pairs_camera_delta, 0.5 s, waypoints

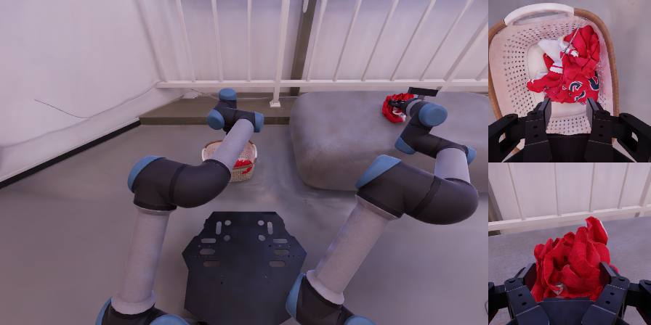R 732 -277 1007, 26 -39 88, 96 19 -19, 73. L -67 -94 1135, 1 68 73, -3 73 -68, 42. Camera 1002, -1 -69 -73

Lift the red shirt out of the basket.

R: position x=-26 y=+15 z=-75 rotation rx=-0.1 ry=-0.1 rz=+0.0 grip=+12 | L: position x=+24 y=+48 z=+52 rotation rx=+0.0 ry=+21.4 rz=+22.8 grip=-1
